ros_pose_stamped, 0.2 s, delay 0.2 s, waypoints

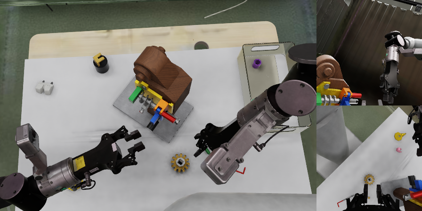R 236 -33 275, -24 49 -84, 72 67 18, 17. L 267 107 281, 36 -91 20, -87 -25 43, 25. Camera 112 64 964, 32 -1 -95, -3 -100 0
right_pose: {position: {x: 0.2362, y: -0.0330, z: 0.2748}, orientation: {x: -0.359, y: -0.888, z: -0.190, w: 0.215}}
right_gripper: {position: 0.0171}
left_pose: {position: {x: 0.2675, y: 0.1070, z: 0.2808}, orientation: {x: 0.591, y: -0.228, z: 0.525, w: 0.568}}
left_gripper: {position: 0.0253}

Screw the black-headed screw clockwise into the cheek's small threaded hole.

right_pose: {position: {x: 0.2361, y: -0.0332, z: 0.2746}, orientation: {x: -0.356, y: -0.890, z: -0.189, w: 0.215}}
right_gripper: {position: 0.0167}
left_pose: {position: {x: 0.2640, y: 0.1064, z: 0.2796}, orientation: {x: 0.640, y: -0.098, z: 0.475, w: 0.596}}
left_gripper: {position: 0.0260}
